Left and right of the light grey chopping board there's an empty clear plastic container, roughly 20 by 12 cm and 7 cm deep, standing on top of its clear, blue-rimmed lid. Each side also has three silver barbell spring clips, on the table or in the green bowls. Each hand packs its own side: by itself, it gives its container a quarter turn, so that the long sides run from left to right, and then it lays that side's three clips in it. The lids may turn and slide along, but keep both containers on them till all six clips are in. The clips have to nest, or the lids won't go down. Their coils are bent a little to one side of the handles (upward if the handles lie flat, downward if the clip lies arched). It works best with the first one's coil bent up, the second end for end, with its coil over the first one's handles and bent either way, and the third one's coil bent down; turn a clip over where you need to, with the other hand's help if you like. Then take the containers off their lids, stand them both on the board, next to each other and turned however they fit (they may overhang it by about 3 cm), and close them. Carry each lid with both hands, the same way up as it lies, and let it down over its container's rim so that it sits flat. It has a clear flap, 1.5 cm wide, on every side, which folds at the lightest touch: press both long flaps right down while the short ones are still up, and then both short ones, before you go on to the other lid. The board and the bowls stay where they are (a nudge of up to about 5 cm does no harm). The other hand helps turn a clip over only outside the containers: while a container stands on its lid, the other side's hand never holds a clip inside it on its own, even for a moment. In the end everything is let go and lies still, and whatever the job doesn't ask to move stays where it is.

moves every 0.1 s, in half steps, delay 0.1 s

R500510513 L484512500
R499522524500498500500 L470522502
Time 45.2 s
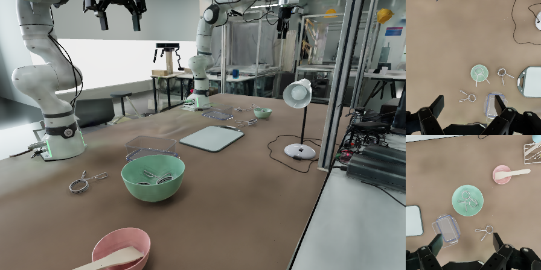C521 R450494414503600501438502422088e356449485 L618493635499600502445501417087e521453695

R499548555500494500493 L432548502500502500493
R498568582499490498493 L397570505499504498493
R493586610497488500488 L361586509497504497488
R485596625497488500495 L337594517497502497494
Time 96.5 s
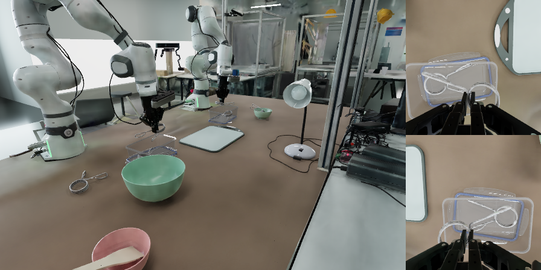C521 R448588493505599512447513416008e353448500 L529588624494599488440487421008e495448714

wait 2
R507514502500506503492 L502510496499498493491
R510526502499512506492 L504520492498496486491
R511544504499512506492 L505540491499496483491
R514558504499512506492 L506558492499496483491
R512566505498510504492 L508572494503496487491
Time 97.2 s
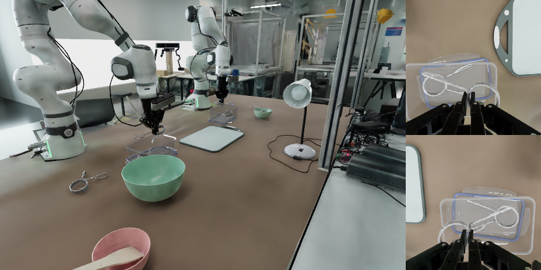C521 R448592493505599513444513418008e357449498 L528589623499599486440488421008e495448713

R511568504498508504492 L509582495504498492491
R510562502497504503492 L509580492505498496491
R508552501 L508576491
R508542501 L507566489
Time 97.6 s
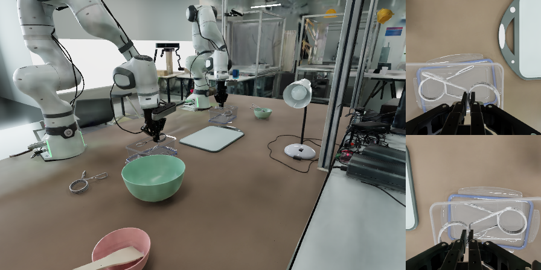C521 R448601493505599513443513419008e365451494 L529597624502599486441490420008e498448706

R508534504 L505558488
R508520504 L504544486
R508510504 L506534485
R508504504497504503514 L504526483502500499514
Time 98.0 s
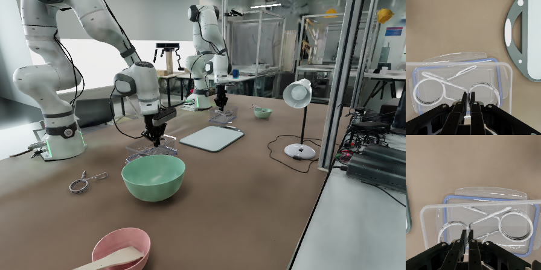C521 R448605494504599513443513419008e370452492 L529602625502599487441491420008e500448700

R507500502497504503512 L504520483502500499511
R507500502497502503512 L504520483502500499511
R504502502 L504520483
R498484501 L501500489
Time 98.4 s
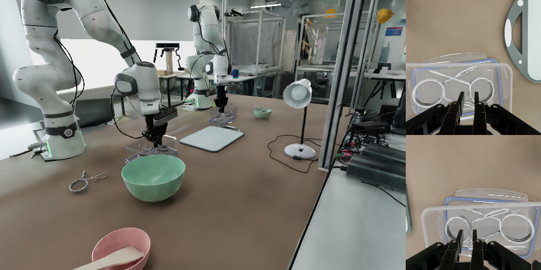C521 R450605493504599512442512419020e370452492 L529602624503599486440490420019e500449699

R496468498 L499482496
R495434497 L497442503
R493400495 L496408511
R478394480497498500500 L520394517504510502500
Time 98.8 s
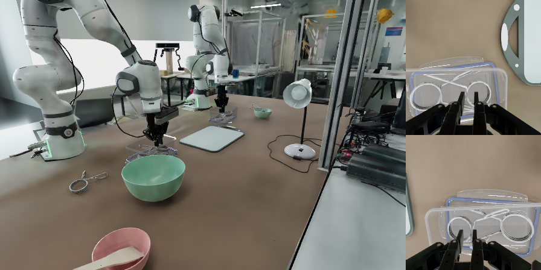C521 R450603493503599512442512419020e369452493 L530600622503599487440491420019e500449700

R459398467496494498500 L543394527505522503500
R425432435495486497500 L582420536508542506500
R396464407495478497500 L611450543509556511500
R375490385495474497500 L628474541510564515500
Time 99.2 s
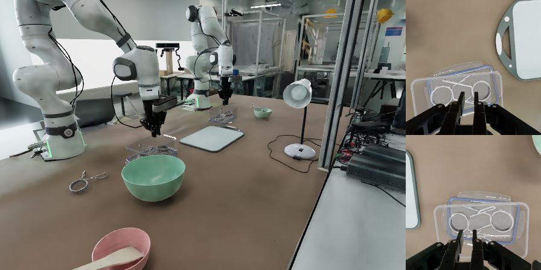C521 R446590486502600509446509417020e356449497 L540586623499599489429492430019e498448711

R366502377495472497500 L633488537511568517500
R367506379493470498505 L632496530511570519505
R372504381492468496505 L631504523512572521505
R377502384491468495506 L632506517509572524506
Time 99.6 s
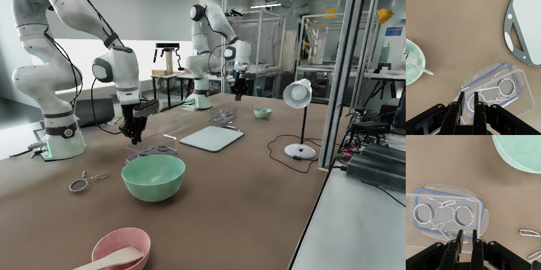C521 R428592466500600507456507410025e348448499 L561582630490599494410488458024e504448708

R378502385491468495500 L632508512506572526500
R379504387491468495500 L631506510503570529500
R382504387492466496500 L633504509502570530500
R385506390493468495500 L629504507497568531500
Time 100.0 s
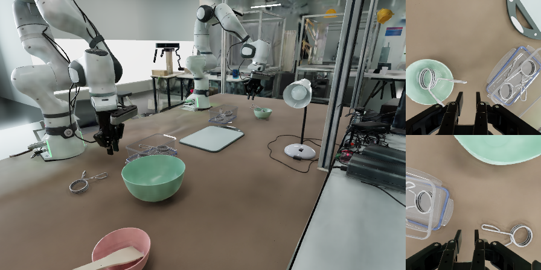C521 R411594447499600503470503405026e344448498 L582582635480598503402480491025e515452695

R390506394493468495500 L626502504496566532500
R410518414493472495500 L607516500493556529500
R428532435495476497500 L587528495493546526500
R459546469497482497500 L549542487495530519500
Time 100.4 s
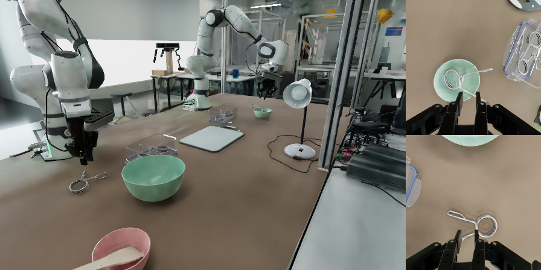C521 R398595432500600500480500402026e343448496 L599582638472596509406471517025e526458684

R480554491499488498500 L516550482494518515500
R493544504502490499500 L495536478495510512500
R495530507502492499500 L483518480495506509500
R497514505502494499500 L486502480494504508500
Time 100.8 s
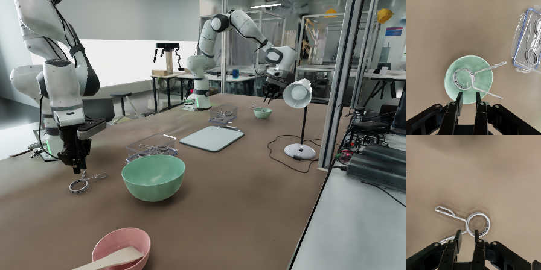C521 R394602430500600499484499401026e347448491 L604590638468594513409466525025e533464678

R500502503500494497500 L487494482492502506500
R501498502500494497500 L487492485492502506500
R501496502500494497500 L486494486494502508500
L487496490495502507500
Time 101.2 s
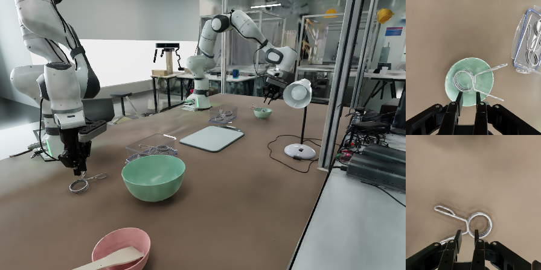C521 R394603430499600500485500401026e348448489 L604589637468594511410466527025e533465677

L489496493497502505500
R503498503 L495498497
R504498505
R502498506
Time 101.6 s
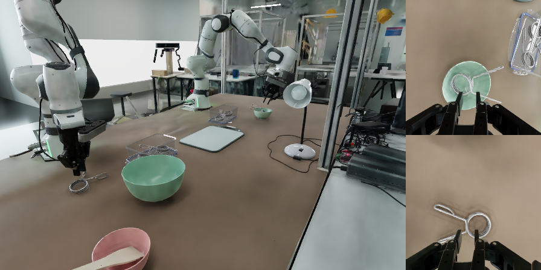C521 R394603429500600500487500401026e348448489 L603589636466593510411464528025e533465677

R502498506
R501498504
R500498503
hold
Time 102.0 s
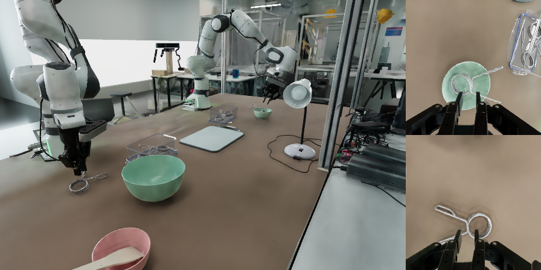C521 R394603430500600500486500401026e348448489 L603589636465593510411464528025e533465677

hold
L498510501504500505500
L496520501505500509500
L493534501510500515500
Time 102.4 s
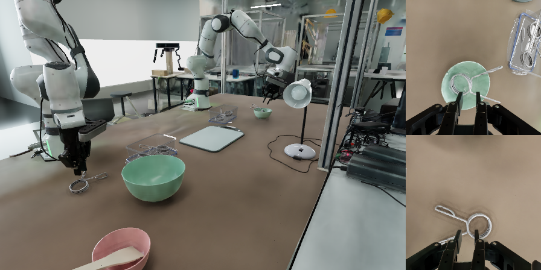C521 R395602430500600500486500401026e348448489 L602589636464593511412462528025e534466676

L493548501511502519500
L496548498513502518500
L499544496510502515500
L503528495506502510500
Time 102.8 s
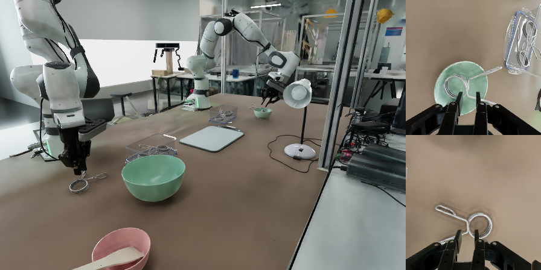C521 R394602430501600500486500401026e347448489 L600595637455588516416453526025e538471673

L505514496
R500516500 L500510497
R501532502 L496512501
R501544502 L488520502
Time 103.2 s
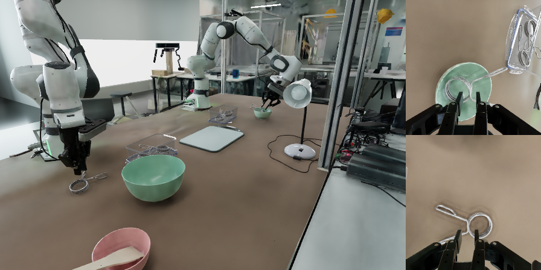C521 R394603430501600499486500401026e348448489 L600598637453587518417450526025e541474670

R501556502 L483528504
R502560499 L481534505
R503562497 L481536508
R505550496 L485528507
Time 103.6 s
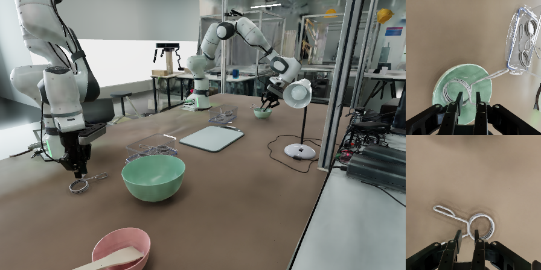C521 R394608431502600499486499401026e351449485 L598601637452586518418449525025e542475670

R507536496 L490518506
R508524494 L493510504
R511516491 L494508502
R511514491 L494504502
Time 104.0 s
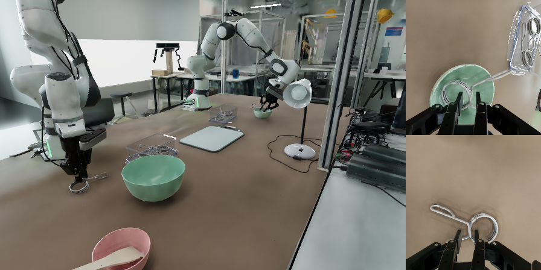C521 R393610431501600499486500401026e354449482 L598603637453586518418449525025e542476669

R511514491 L493500501
R509514492 L493494501
R506514495 L496490501
R503510497 L496490501
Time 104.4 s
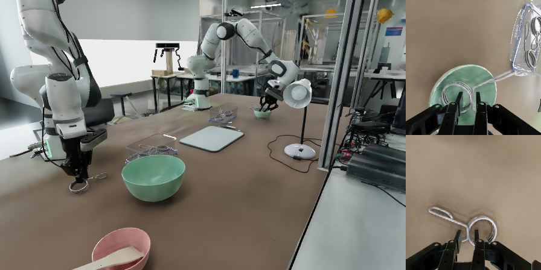C521 R394611430501600500486500401026e356450480 L597604637453587518417450526025e541475670

R502506499 L497492500
L498496501
R501496502
R500494503
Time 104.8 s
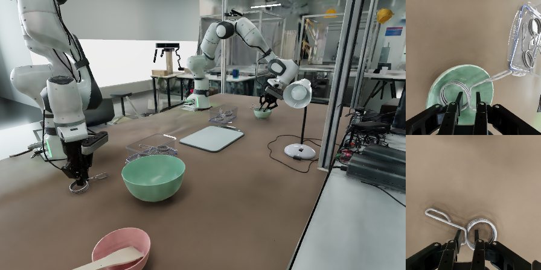C521 R394613430500600500486500401026e358451478 L597603638453587517417450526025e541474670

R500494503
R500494503
R500494503
R500494503
R498494501
R498494501
R498494501
R497496503
R495496504
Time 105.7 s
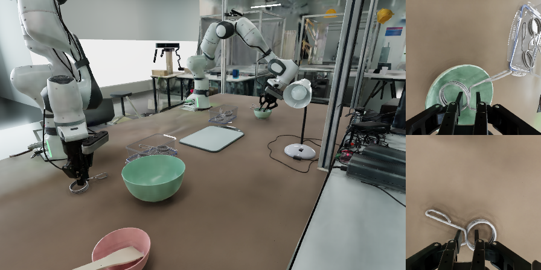C521 R395612430501600500487500401026e357450479 L597603638453587517417450526025e541474670

R495498507
R494500505
R495500504
hold
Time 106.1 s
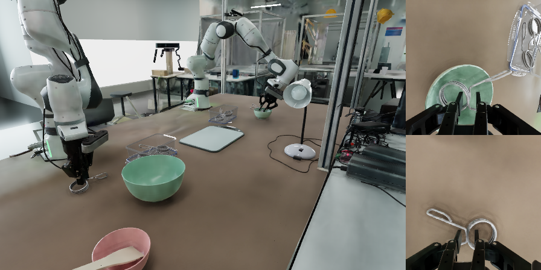C521 R395612430501600500487500401026e357450479 L597603638453587517417450526025e541474670

hold
hold
hold
R499500498500500500489 L503502500502500499489
R499500498500500500489 L503500500502500499489
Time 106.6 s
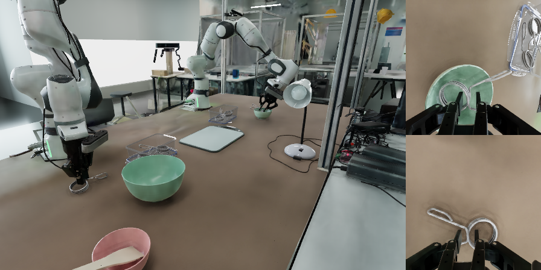C521 R394612430501600500486500401026e357450480 L597603638453587517417450526025e541474670

R499500498500500500475 L503500500502500499474
R499498498500500500485 L502498499502500499484
R499498498500500500486 L502498499502500499486
R499498498500500500492 L500498500502500499491
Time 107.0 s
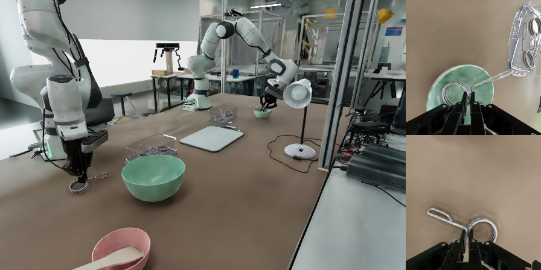C521 R394612430501600500486500401009e356450480 L597603638454587517417451526009e541474670

R500484500500500500491 L500476500502500499491
R500470500500500500491 L500456500502500499491
R509438508498502501492 L500416500
R518412516497504500492 L497378503
